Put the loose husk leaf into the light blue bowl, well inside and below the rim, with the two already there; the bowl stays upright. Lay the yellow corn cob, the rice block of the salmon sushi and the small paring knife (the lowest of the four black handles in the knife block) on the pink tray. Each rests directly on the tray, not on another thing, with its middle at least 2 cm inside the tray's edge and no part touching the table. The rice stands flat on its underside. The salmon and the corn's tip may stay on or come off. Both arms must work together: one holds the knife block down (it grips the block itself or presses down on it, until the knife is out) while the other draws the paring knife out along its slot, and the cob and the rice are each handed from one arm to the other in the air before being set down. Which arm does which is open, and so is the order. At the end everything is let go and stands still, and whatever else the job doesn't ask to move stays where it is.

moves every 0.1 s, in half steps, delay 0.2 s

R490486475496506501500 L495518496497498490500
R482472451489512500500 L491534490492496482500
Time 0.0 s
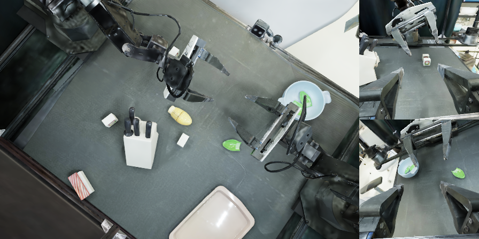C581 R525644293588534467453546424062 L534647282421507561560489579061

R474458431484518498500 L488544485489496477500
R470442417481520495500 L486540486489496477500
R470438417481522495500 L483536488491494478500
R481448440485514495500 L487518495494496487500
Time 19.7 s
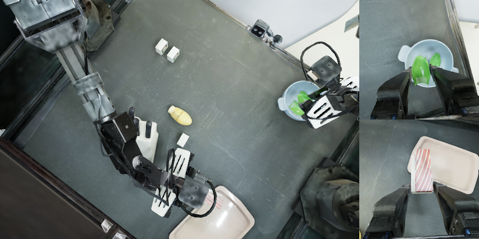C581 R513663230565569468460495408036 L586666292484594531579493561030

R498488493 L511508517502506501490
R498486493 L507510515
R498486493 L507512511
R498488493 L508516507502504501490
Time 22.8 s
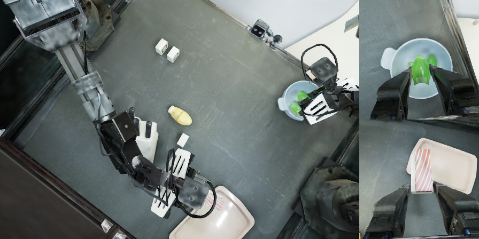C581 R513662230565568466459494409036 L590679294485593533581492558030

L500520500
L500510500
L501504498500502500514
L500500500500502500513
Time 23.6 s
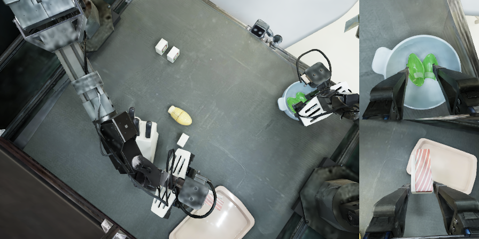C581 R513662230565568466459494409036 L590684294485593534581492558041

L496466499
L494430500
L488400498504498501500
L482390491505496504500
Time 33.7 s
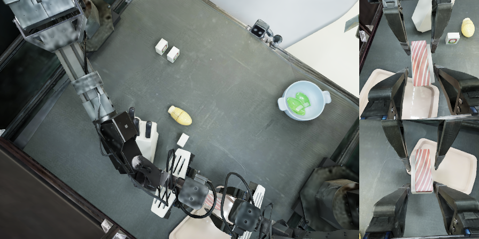C581 R513661229565568466459494409036 L518661226426561529541507591036

L505506498500500500489
L505506498500500500489
R499500502500500500523 L506506496
R501502503500500500523 L506506496
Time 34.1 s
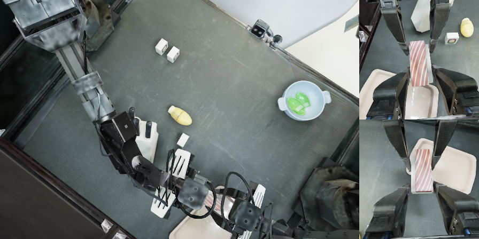C581 R513661229565568466459494409039 L519662226426560529541507591036

R500502500500500500516 L506506496
L506506496
L506506496
L506506496
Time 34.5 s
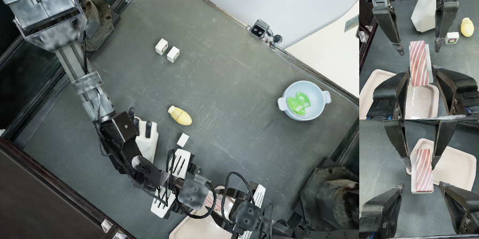C581 R513661229565568466459494409057 L519662226426560529542508591036

L505506498
R483484511 L505506498
R465466519 L503504497
R460454534504502506500 L503504497
R455456543509504512500 L503504497
R484482556515506523500 L503512475501502496490
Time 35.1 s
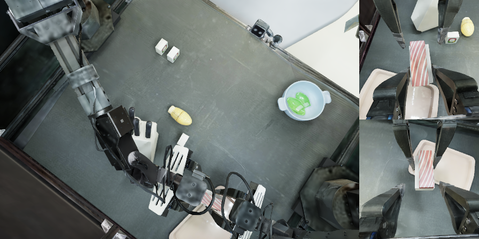C581 R511655233565568466460493409057 L519662226426561529542507591036

R512506566521508531500 L501520451502504494490
R533520567520504533500 L497522427501506496490
R541514562514502531500 L493520419501508496490
R530512547512502526500 L492518427501508496490
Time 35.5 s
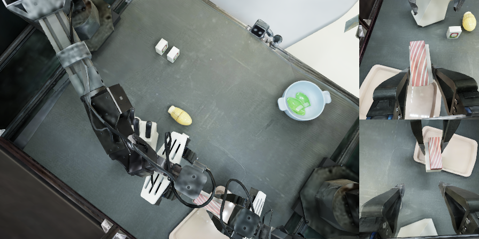C581 R511654244551582473455498411057 L520666218429563532544504589036

R521516542512504526500 L492520427501510496490
R514520539514506526500 L492520427501510498490
R512526538516506527500 L493520425501508498490
R510530544518504528500 L494520423501508496490
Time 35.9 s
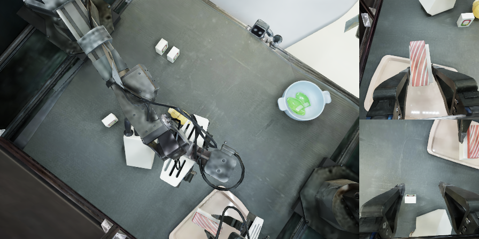C581 R514653252537590478453498412057 L519671205433565537549502587036

R503532544518504528500 L492520423501510496490
R500530540516504525500 L493518425501510496490
R489530547519506530500 L495526437501508498490
R481530557521508535500 L494536447501506498490
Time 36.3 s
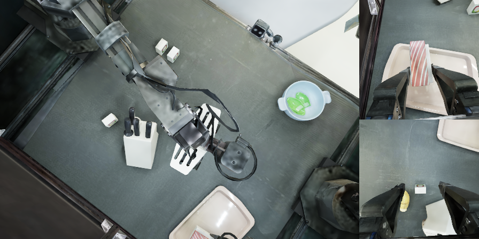C581 R515655261523596486450499413057 L519676192437566541553498585036

R469532563524508539500 L494536468
R460532564524508539500 L495532483
R450532561522508538500 L494524494
R451530554521508535500 L495518496
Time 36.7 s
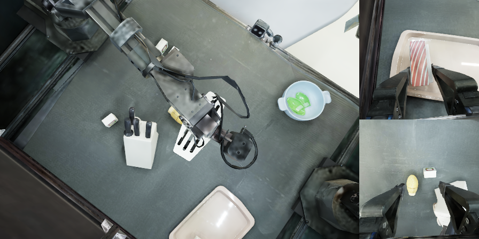C581 R510657271505600497447500415057 L519683188439567543556497583036

R461528543518506528500 L494508494
R467534537515504524500 L495500496
R469540531513504522500 L495496496
R472540530512504519500 L495494496
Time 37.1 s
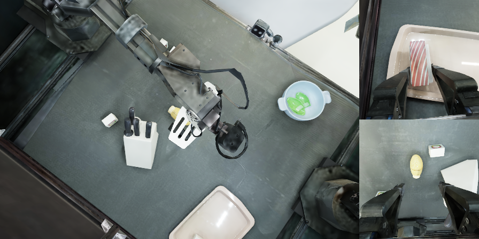C581 R503658279490599507443500418057 L518687188439567543555497583036

R479536522509502516500 L495492496
R486538514506502513500 L497492497
R490538509505500510500 L497492497
R491540507505500508500 L497492497
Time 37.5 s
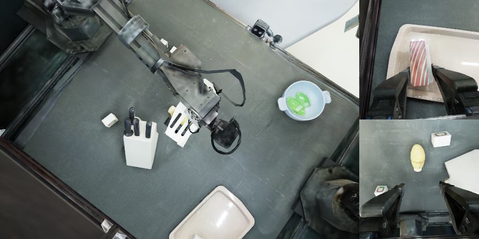C581 R501661281485598510442499418057 L518687188439566543555497583036

R492540505504500506500 L497492497
R490540505504500508500 L497492497
R490540505504500508500 L497492497
R490536505504500508500 L497494497
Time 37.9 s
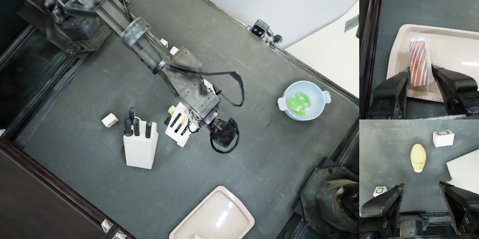C581 R501664282484598511442499418057 L518687188439566543555497583036

R492530505504500506500 L497494497
R492526504504500506500 L499494497
R494524504504500506500 L497494497
R494524504504500506500 L497494497
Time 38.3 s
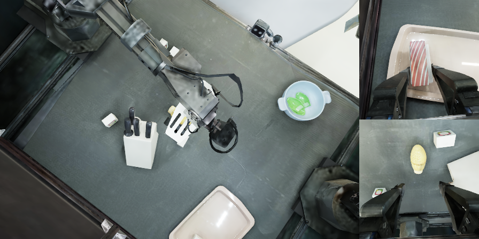C581 R501665282484598511442500418057 L518686188439566543555497583036

R492522504502500507500 L497494497
R492522504502500507500 L497494497
R492522504502500507500 L497494497
R492522504504500506500 L499494497
R494522504504500506500 L499494497
R492522504504500506500
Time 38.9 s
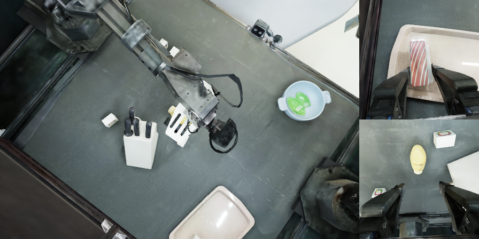C581 R501665282484598511442500418057 L518686187439566543555497583036

R492522504504500506500
R492522504504500506500
R492522504504502508500
R492522504504502508500
R493520502502500505500
R495520502
R495520502
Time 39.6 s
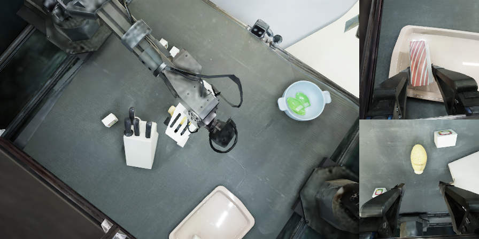C581 R501666282484598511442500419057 L518686187438566543555498583036

R492518504502500505500
R492518504502500505500
R492520504504500508500
R492518504502500505500
R492518504502500505500
R493518502502500505500
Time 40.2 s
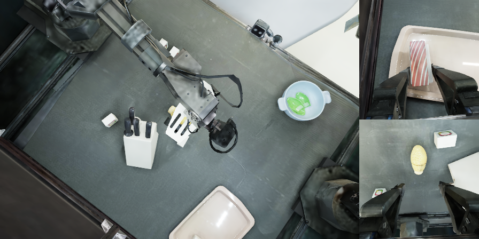C581 R501666282484598511442500419057 L518686187438566543555498583036

R492518504502500505500
R492518504502500505500
R489540507504500506500 L500508500
R488562510504500506500 L500514500
R486582514502500505500 L500514500500500500515
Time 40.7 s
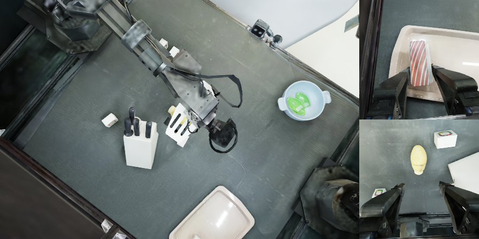C581 R500668282484598511442500419057 L518686187438566543556498583036

R483594517504500506500 L501514503501500498515
R483592517504500506500 L503514503503500499511
R484584515504500508500 L504514501
R487568512504500508500 L511496498
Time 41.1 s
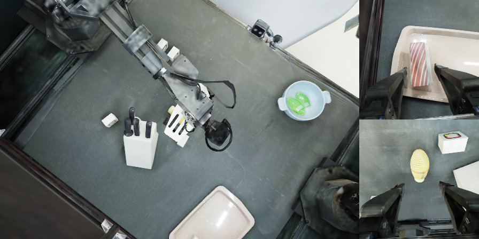C581 R499679284484598511442500419057 L518686187438566542556500583049

R487556512504500508500 L517482493
R488544510502500505500 L518474492
R488536509502500505500 L513478494
R488532509504500506500 L510482495
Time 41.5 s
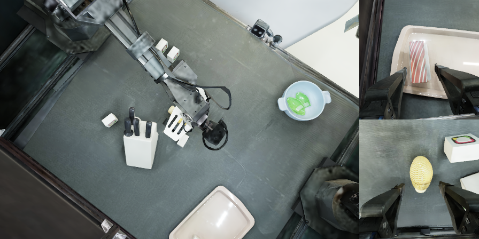C581 R499684284484598511442500419057 L520683186438566543556499583049

R488532509504500508500 L510484497
R488532509504500508500 L508484496
R486532510504500508500 L506484496
R488530510504500506500 L506486496
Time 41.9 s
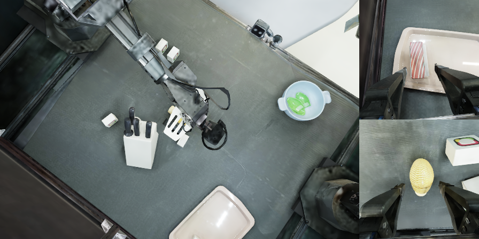C581 R499686284484598511442500419057 L521679185438566543556498583049

R488530509504500506500 L506486494
R486532510504500508500 L506486494
R487528508504500508500 L504490495
R487526508504500508500
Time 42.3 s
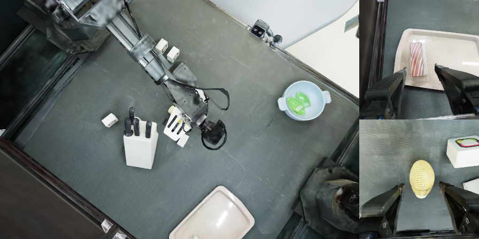C581 R498688285484598511442500419057 L522677184438566543556498583049

R488524509504500506500
R488522509504500506500
R488522509504500506500
R488522509504500508500
R487522508504500508500
R488520509502500505500
R488520509502500505500
R488522509504498506500
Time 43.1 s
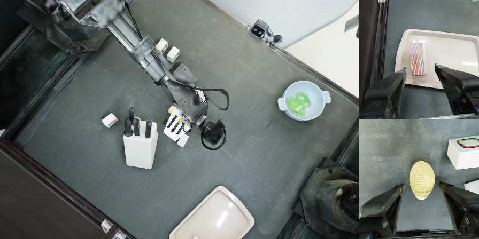C581 R498688285484598511441500419057 L522676184438566543556498583049

R489518507504500506500
R489518507502500505500
R489518507502500507500
R489518507504500508500
R489518507504498506500
R491518507502498505500
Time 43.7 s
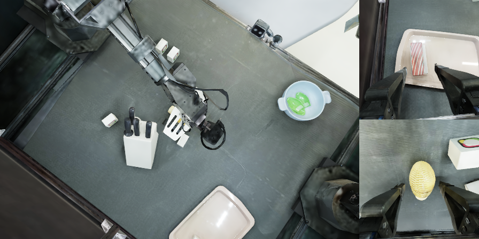C581 R498688285484598512441500419057 L522676184438566543556498583049

R492518505
R492520505502500505500
R489518507504500506500
R489518507502498505500
